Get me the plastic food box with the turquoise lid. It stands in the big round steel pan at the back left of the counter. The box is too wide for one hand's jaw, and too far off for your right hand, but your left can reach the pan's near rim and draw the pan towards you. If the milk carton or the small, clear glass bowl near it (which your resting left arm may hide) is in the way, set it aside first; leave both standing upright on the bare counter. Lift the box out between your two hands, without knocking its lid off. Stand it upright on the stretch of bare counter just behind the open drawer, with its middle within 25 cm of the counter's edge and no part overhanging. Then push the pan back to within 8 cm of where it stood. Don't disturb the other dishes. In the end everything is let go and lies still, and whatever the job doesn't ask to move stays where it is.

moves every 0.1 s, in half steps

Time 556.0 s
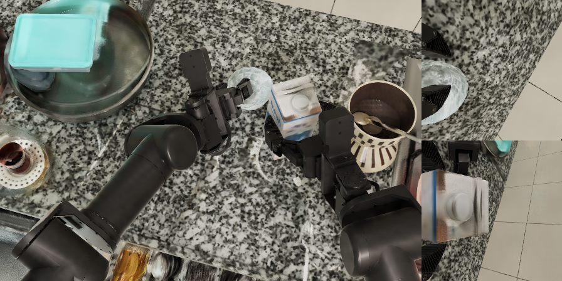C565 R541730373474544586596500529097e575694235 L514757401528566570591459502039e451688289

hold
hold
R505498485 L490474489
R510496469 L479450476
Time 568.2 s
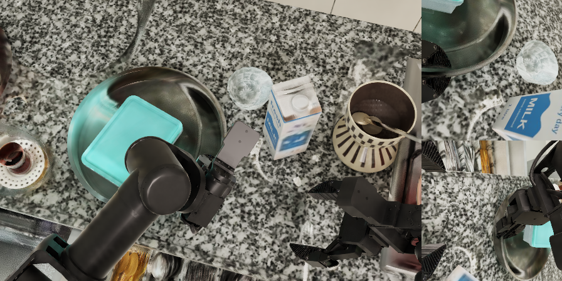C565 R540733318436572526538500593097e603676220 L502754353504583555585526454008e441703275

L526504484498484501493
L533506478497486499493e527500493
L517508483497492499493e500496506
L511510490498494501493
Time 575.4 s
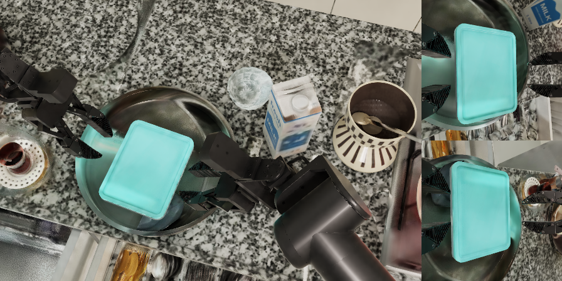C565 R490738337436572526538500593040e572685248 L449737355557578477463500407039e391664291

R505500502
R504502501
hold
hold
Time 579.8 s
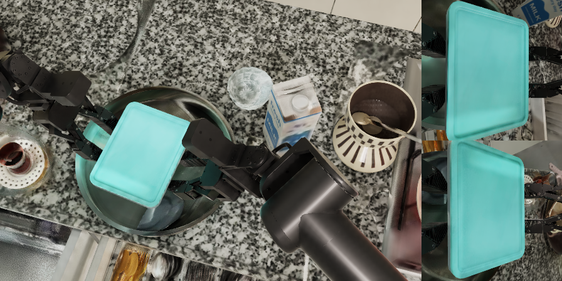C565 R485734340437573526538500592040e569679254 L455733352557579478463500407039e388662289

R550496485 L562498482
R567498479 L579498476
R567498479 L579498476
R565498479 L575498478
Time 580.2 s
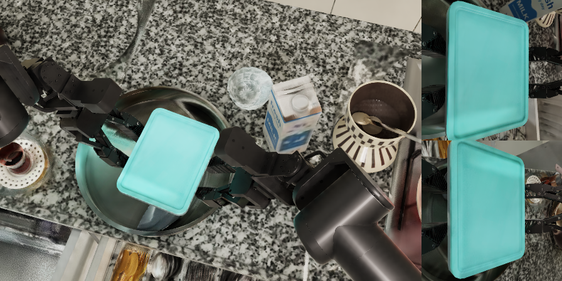C565 R499733337437573526538500592040e580678248 L469733348557579478464500407039e390662290

R565498479 L575498478
R565498479 L575498478
R565498479 L577500477
R567498479 L577500477
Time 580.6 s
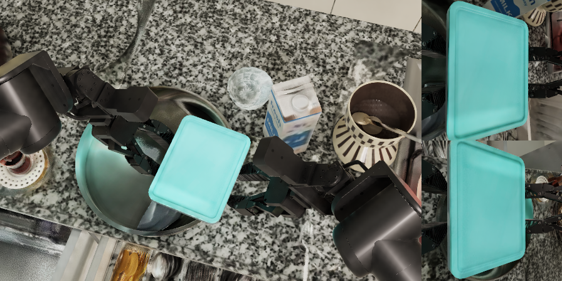C565 R513734333437573526538500592040e589677241 L483733345557579477464500407039e395664293

R566496477 L576498475
R565496479 L575498478
R565498479 L575498478e537524510
R567498479 L575500478e540526511
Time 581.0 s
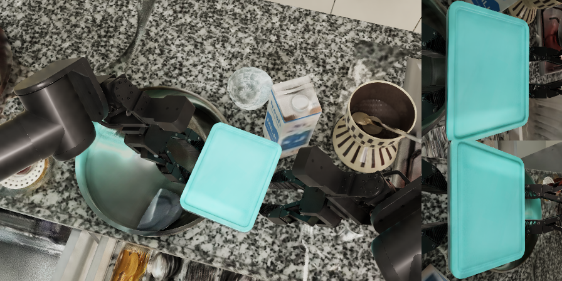C565 R527733329437573527538500592040e596675234 L497733341557579477464500407039e401667296

R567500479 L576498475
R565500479 L575500478
R567500480e520500466 L577500477
R567500480e518502466 L575500478
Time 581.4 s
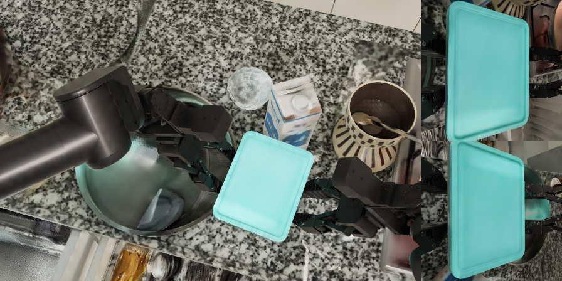C565 R541733325437573526538500593040e601673227 L512733337557579477464500407039e409670298

R555524483 L565520481
R548544485 L555542483
R538552482 L545552482
R519554489 L527554486
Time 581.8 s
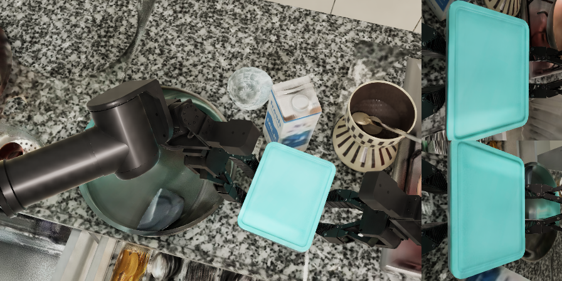C565 R551741322437573527538499592040e603675223 L521740334558579478463500407039e417674299

R504552494 L511552494
R492548496 L501548496
R492538496 L501540497
R495532498 L502532499
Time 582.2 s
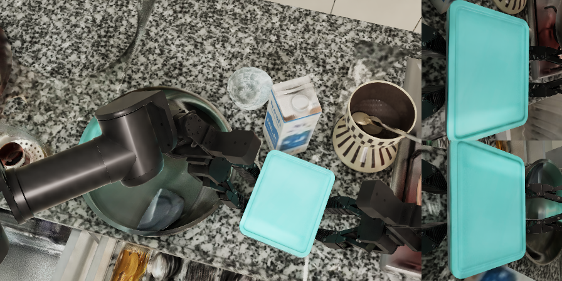C565 R551748322437573527538499592040e601677223 L522748334558579477463500407039e419677298

R495522498 L502524499
R499516496 L496516501
R502514495 L492512503
R506514494 L489514504
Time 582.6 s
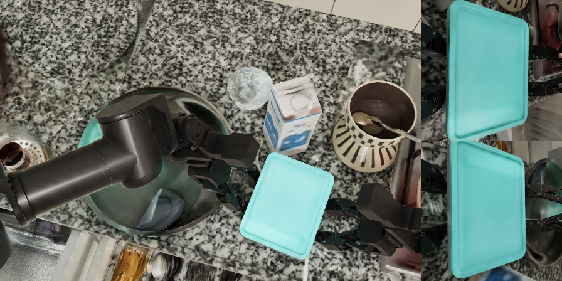C565 R552751322436572527538499592040e600679223 L522750334558578477463500407039e420678297

R508516493 L486516507
R512516492 L482518510
R509516490 L486514507
R508514493 L486512507
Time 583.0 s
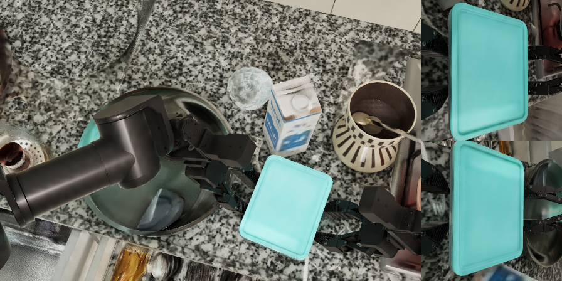C565 R553752321436572527538499593040e600679223 L521752334558578476462500407039e420678297

R506510494 L489510506
R504508494 L491508505
R504508494 L491508505
R504508494 L491508505
R502506495 L493506505
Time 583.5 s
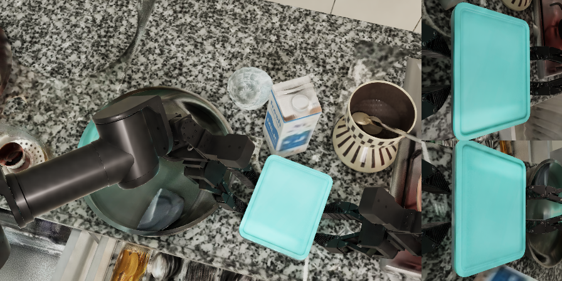C565 R553753321436572527538500593040e600679223 L520753334558578477462500407039e420678297

R503504497 L495504504
L497502503
hold
hold
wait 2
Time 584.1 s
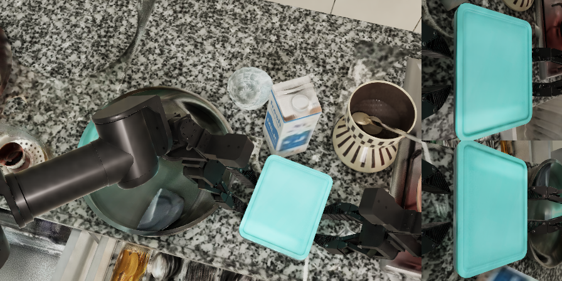C565 R553754321436572526538500593040e600679222 L520753335558578477463500407039e419678297

R508492497500498500540 L482478509
R515482495500498500540 L465454515
R515484499500500500540 L477458512
R516476498502500499533 L484466503503486501500
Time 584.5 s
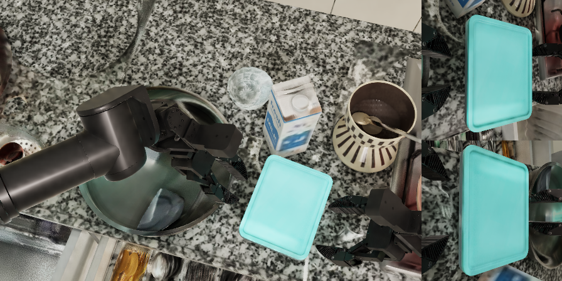C565 R555752319436573525537500593077e601678222 L515748337557579478463500407039e415676297

R523466494503500501522 L478470493506472504500
R535456490503504501513 L477474489508466506500
R536452487503506501505 L486484479508466504500
R530456483503512503500 L491492475508466504500
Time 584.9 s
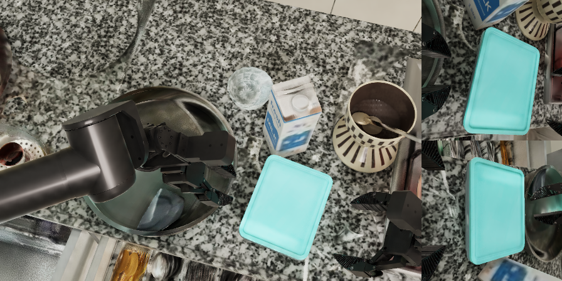C565 R561745316436572527539500592100e605674217 L510744337557582496487504401039e406675294

R528460477505516507500 L492496477506466506500
R520468472505516507500 L494496477506468504500
R519474474506518504500 L496494478508468504500
R510476475504518505500 L495496479508466504500
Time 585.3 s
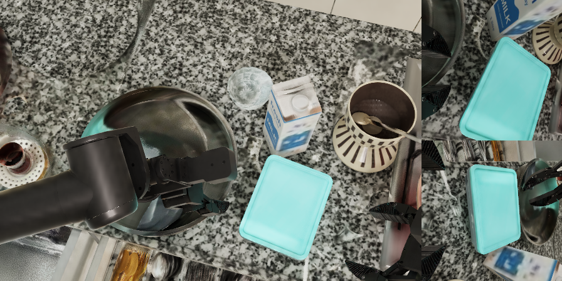C565 R566738311437568538551499586100e610669205 L506745334550585518516512402039e406682289

R512478474505518507500 L496496478505466502500
R510478475505516507500 L496498478505466502500
R512480474504516505500 L495498479506464504500
R510478475504518505500 L496500476505464502500
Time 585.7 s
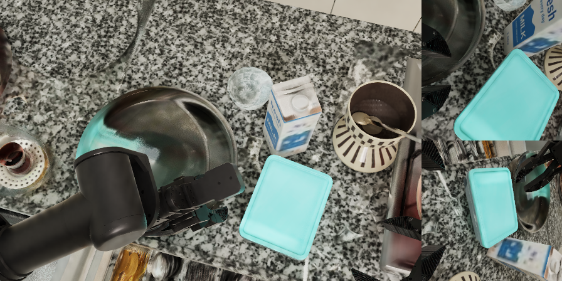C565 R569734307440564548562499578100e613664195 L504745331539585535539519410039e414695281

R510478475504518505500 L495500480507464502500
R510480475505516507500 L485508488508462504500
R510480475506516506500 L485516486506460506500
R510486480503514503500 L488532489501472504500
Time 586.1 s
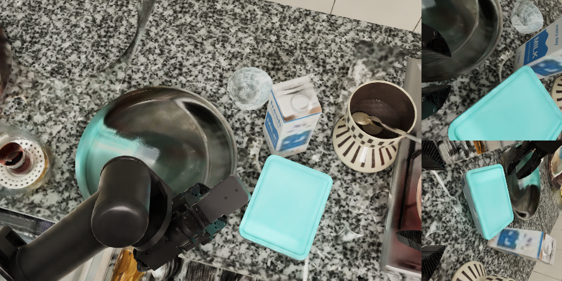C565 R571731302444560557571499570100e614657188 L501747329526583548559526424039e420701275

R504490486501508502500 L495538493497488499500
R502490493501504502500 L494530502e465482516
R502492495503504501500 L496524499e466476523
R501492497 L495518504501500502500
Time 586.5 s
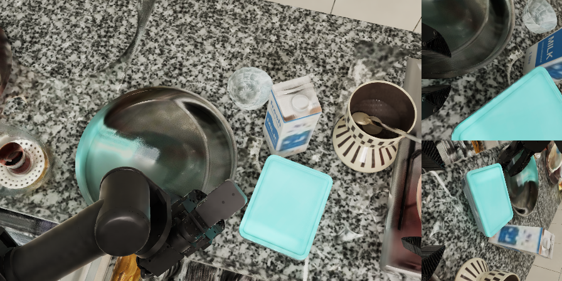C565 R572729300446559560574499568100e615653185 L500753329525584549562525426039e415700275

R499494496501504502500 L499516503
R499494498 L501514502500498500500e486484515
R501496496501502502500 L499512503e485482518
R501496497 L498512505503498501500
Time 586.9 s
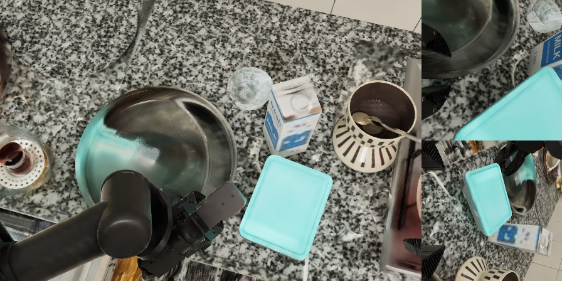C565 R572728300446558561575500566100e615652184 L499756330523584550563526427039e413698277

R501498497501502502500 L501510502
L502506499
Le494492508
Le494492508
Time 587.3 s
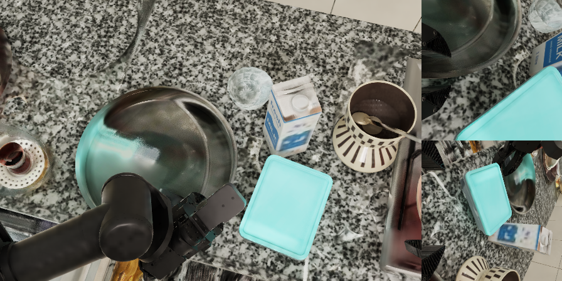C565 R573728299446558561575500566100e615652184 L499757329523584550563526427039e413698277

L503496501
L503496501
L503498501
hold
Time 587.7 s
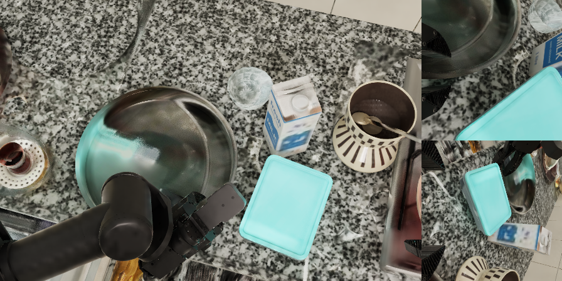C565 R572728299446558562575500566100e615652184 L499757330523583550563526427039e413697278

hold
hold
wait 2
L502500499497500499461
L502500499497500499461
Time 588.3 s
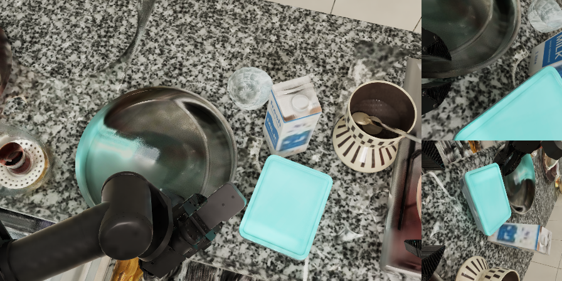C565 R572728299446558562575500566100e615652184 L499757330523584550563526427029e413697278

L498498501500500500471
L500500500500500500490
L500500500500500500494
L500500500500500500494
L500500500500500500494
L500492500
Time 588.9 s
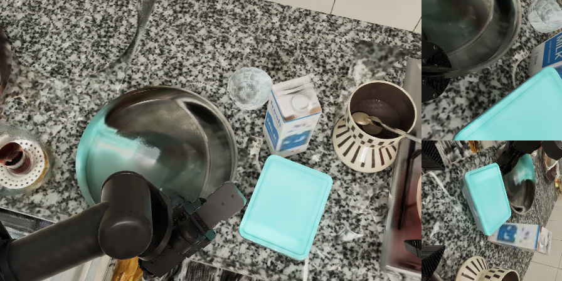C565 R572728299446558562575500566100e615652184 L499757330524584549563525427007e413697278

L500484500
L492484531
L481486562
L470488583
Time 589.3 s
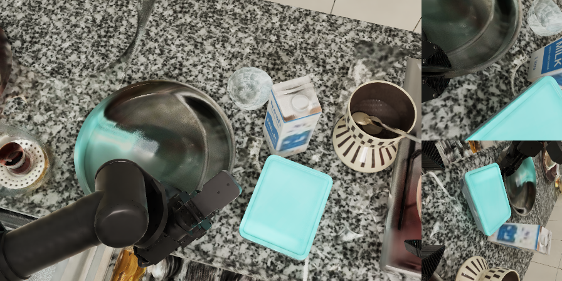C565 R572728299446558562575500566100e615652184 L498756333524585547562524426006e412695280

L470490583e484458538
L478488569e488464532
L474488571
L471490574
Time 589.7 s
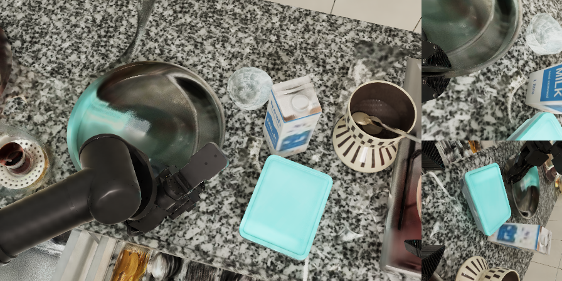C565 R572728299446558562575500566100e615652184 L492756347524585547563524426006e409688286

L471488569
L471488568
L470488572
L469488568
